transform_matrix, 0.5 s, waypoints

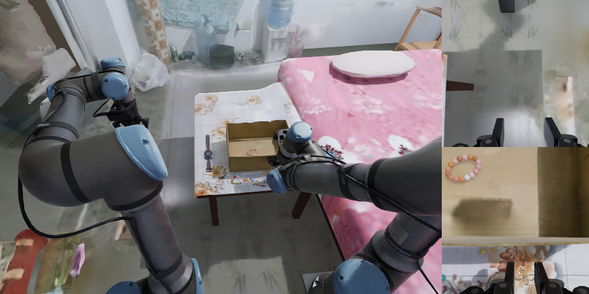R 507 -245 81, 30 0 -95, 0 -100 0, 23. L 577 359 242, -26 0 -97, 1 100 0, 44. Camera -109 42 909, 68 -3 -74, -8 -100 -3
right matrix: 0.954 -0.003 0.299 0.507 -0.003 -1.000 -0.001 -0.245 0.299 0.000 -0.954 0.081; gripper: 0.023
left matrix: -0.966 0.006 -0.258 0.577 0.006 1.000 -0.002 0.359 0.258 -0.004 -0.966 0.242; gripper: 0.044

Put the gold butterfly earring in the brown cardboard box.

right matrix: 0.962 -0.002 0.273 0.490 -0.001 -1.000 -0.004 -0.253 0.273 0.003 -0.962 0.162; gripper: 0.000
left matrix: -0.966 0.006 -0.259 0.577 0.006 1.000 -0.001 0.359 0.259 -0.003 -0.966 0.242; gripper: 0.045
